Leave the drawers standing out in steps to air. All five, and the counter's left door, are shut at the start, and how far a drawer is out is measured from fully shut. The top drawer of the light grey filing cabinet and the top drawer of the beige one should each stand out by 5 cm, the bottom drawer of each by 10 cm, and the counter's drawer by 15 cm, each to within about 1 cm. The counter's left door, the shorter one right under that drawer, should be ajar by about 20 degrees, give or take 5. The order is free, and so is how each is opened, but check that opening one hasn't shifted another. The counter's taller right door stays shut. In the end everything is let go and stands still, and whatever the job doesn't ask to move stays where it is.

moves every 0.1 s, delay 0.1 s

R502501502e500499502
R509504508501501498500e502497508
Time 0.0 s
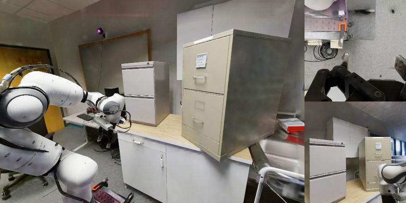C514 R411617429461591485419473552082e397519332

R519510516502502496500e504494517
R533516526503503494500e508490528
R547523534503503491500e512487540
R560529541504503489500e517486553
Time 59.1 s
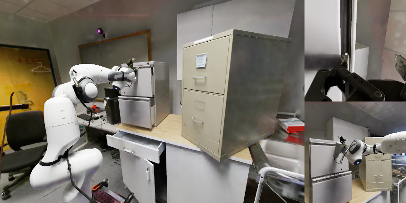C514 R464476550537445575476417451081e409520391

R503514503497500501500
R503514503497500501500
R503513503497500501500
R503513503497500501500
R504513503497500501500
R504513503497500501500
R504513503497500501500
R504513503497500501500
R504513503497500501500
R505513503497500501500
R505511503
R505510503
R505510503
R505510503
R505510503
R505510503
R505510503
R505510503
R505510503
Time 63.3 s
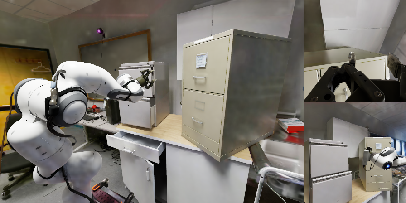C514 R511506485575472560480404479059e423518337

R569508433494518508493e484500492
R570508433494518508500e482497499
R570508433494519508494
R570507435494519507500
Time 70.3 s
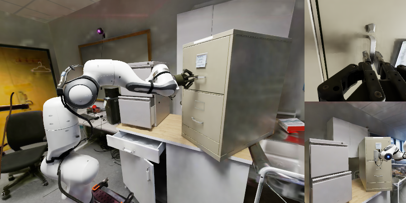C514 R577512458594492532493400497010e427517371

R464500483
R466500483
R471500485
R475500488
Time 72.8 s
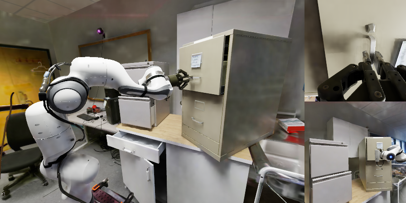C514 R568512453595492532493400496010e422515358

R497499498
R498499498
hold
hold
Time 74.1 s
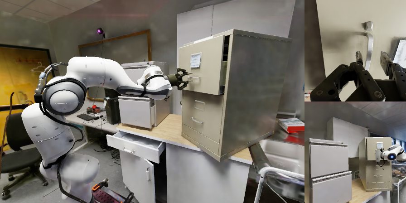C514 R566511451594491532491400498038e422515355

R502505504
R502505505
R503504504
R503503504
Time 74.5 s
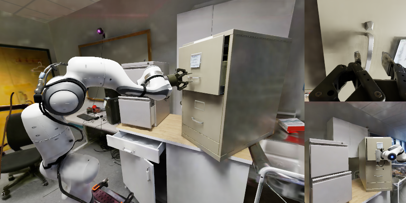C514 R566511452594491532491400498041e421515354

R503503504
R503503504
R503503504
R496504502
R490504500
R474507494
R461509488
R461533486500501504500
R465557485499502508500e478502472
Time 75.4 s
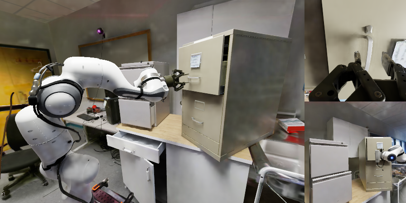C514 R560513452594490532491400498041e419515350

R479580488498503511500e483500490
R490592492497504512500
R499596496499505513500
R504596499499505513500
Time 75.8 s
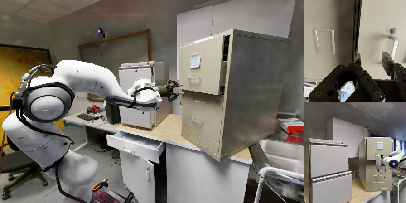C514 R551533450595499532499400502041e415515345

R507596500499506513500
R510595501499506512500
R520593503500506511500
R529591504501505509500
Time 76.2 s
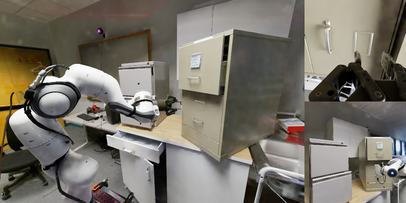C514 R549565451595513529511401506041e418514352

R537574505501504506500
R542559506501503504500
R539538507502503502500
R534524508502502501500
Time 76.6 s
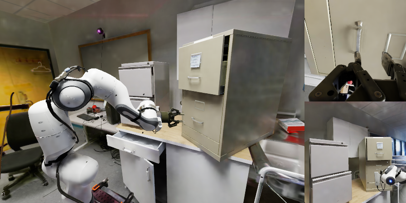C514 R555583452595517526516402507041e422515363

R527516506
R523511504
R519508501
R516506499502501502500
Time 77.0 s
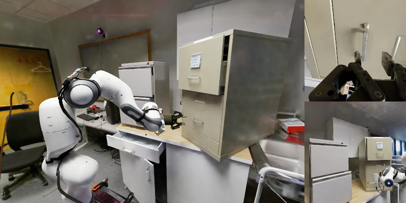C514 R559587454595516526515401506041e425516371

R514505498502501502500
R513505498502501502500
R513506498502501502500
R513506498502501502500
R513506498502501502500
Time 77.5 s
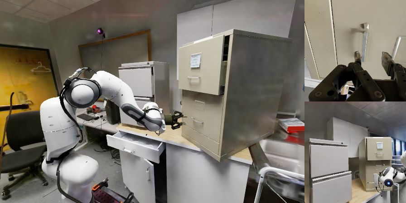C514 R560587454595516526515401506041e425516372

R513506498502501502500
R513506498501501502500
R513506498501501502500
R513506498501501502500
R513506498501501502500
R513506498501501502500
R513506498501501502500
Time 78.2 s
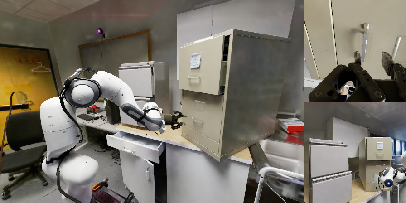C514 R560587454595516526515401506041e425516372

R511506499501501503500
R508505500
R504503500
R502502500
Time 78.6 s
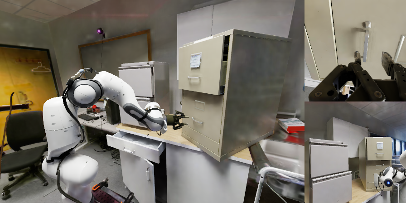C514 R563588454595517525516401505041e426517374

hold
hold
R500501498
R500501498
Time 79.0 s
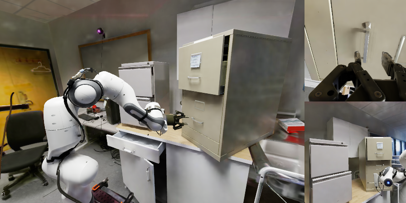C514 R563588454595517525516401505041e426517375

R500501498
hold
hold
hold
hold
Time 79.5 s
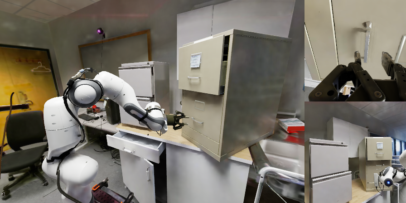C514 R563588454595518525517402505041e427517374

hold
hold
hold
R506501501
R512502501
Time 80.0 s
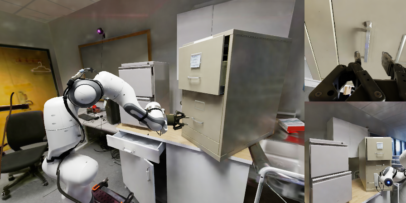C514 R563589454595518525517402505041e427517375

R524505503
R535509505
R539510508
R540511511
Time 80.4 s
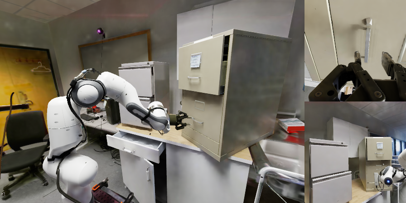C514 R570589453595519524519402503041e429519379

R533509512
R526507512499498498500
R518504510499498498500
R512502509499497498500
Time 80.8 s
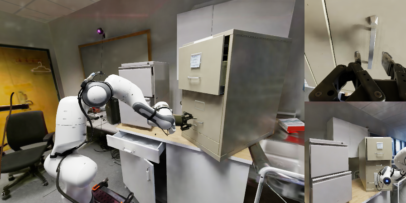C514 R578592455595519523518402503041e434522386

R507501507499497498500
R504500505499498499500
R502500504499498499460
R501500504499498499460
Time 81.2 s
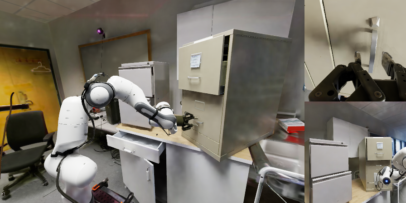C514 R580592456595518524518402503040e435524388

R501500503499498499462
R501501503499498499471
R501501503499498499480
R501500503499498499488
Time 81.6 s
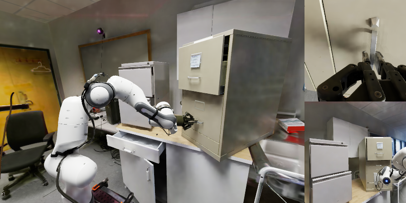C514 R580592456595518524518402503012e435524388

R501501503499498499489
R501501503499498499489
R501501503499498499489
R501501503
R501501503
R501501503
R501501503
R498501502
R495501500
R488501497
R481501493
R470501488
R459501482
R449501477
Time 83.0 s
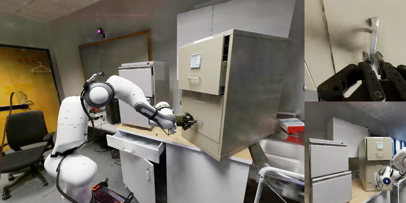C514 R578592455595518524518402503011e433522385

R442501474
R443501474
R447501476
R456501480
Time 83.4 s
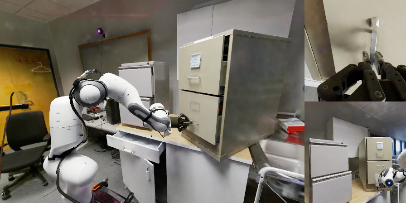C514 R568592451595518524518402503011e429518378

R464501484
R473500488
R479500491
R483500493
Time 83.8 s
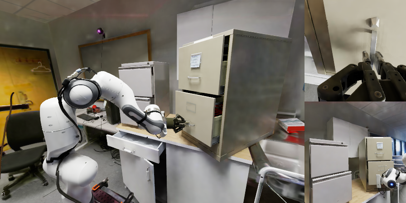C514 R561592447595519524518402504011e426516371

R486500494
R487500495
R488500495
R488500495
R488500495
R488500495
R488500495
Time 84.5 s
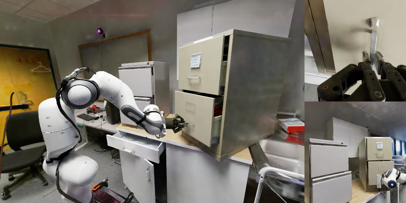C514 R560592447595519525518402504011e425516369

R489500496
R491500497
R494500498
R497500500
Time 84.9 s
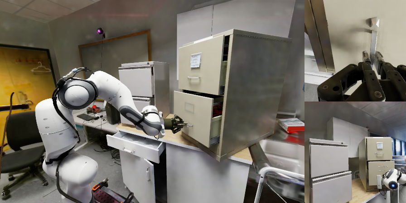C514 R558592445595518525517402504011e424515367

hold
hold
hold
hold
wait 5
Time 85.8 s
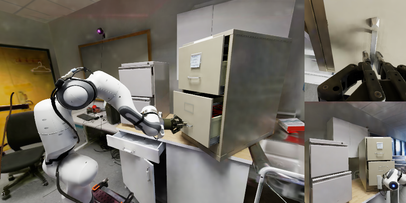C514 R557592445595518525517402504011e424515366

R501500501500500500540
R501500501500500500540
R501500501500500500540
R503499500500500500533
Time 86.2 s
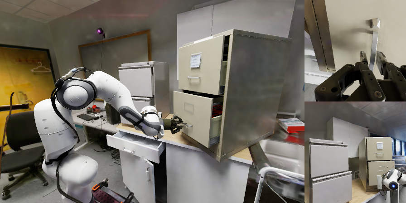C514 R557593446595518526517402504028e424515366

R504497499500501499525
R504497499500501499516
R504497499500501499508
R504497499
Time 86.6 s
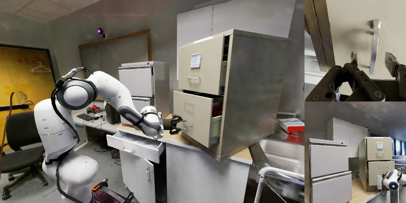C514 R557593446595518526517402504053e424515366

R504497499
R504497499
R504498499
R503499500
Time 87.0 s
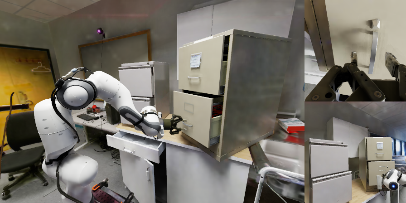C514 R557592446595517525517401504053e424515366

R503499500
R503500500
R497498499500500500505
R491496497500500500505
R478491494500500500517
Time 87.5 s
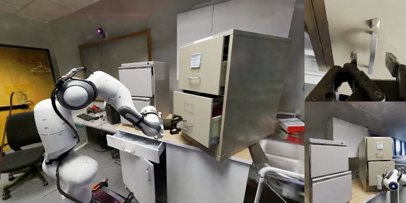C514 R557592445595517525517401504056e423515365

R464487490500500500513
R458485488500500501518
R458485486500501501510
R465488486500501501511
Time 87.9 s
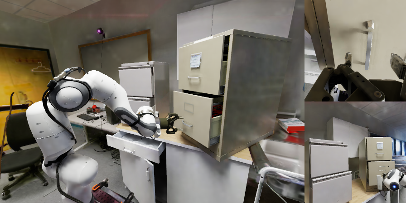C514 R550589445595517526516401504074e421514359

R473491488
R482495490
R490498492
R494499494
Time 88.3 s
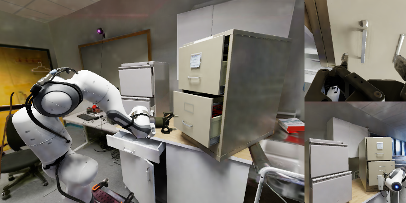C514 R543587443595517527516401504081e417514350

R496500495
R497500496
R497499496
R497499496
R497499496
R498499496
R498499496
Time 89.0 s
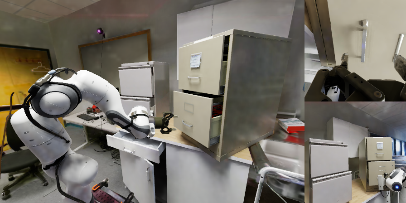C514 R543587442595517527516401504081e417514350

R498499496
R498499496
R498500496
R498500496
R498500496
R498499496
R499499497
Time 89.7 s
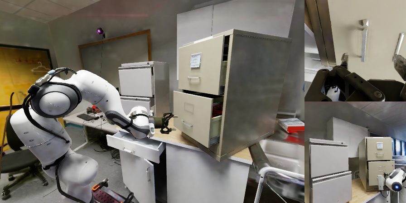C514 R542587442595517526516401504081e417514349

R499499497
R499499497
R500500497
R500500497
R500500497
R500500497
R500500497
R500500497
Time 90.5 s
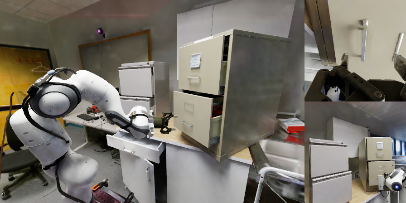C514 R542587442595517526517401504081e416514349

R499500498
hold
hold
hold
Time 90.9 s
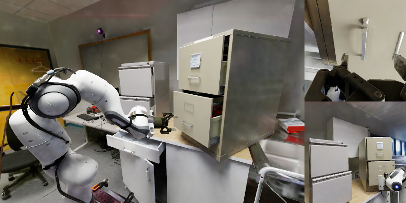C514 R542587441595517525517402504081e416514349

hold
hold
hold
hold
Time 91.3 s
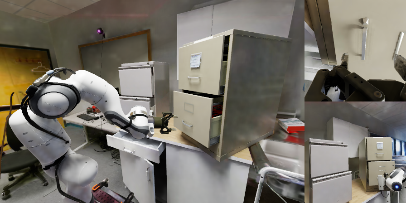C514 R542587441595517525517402504081e416514349

done
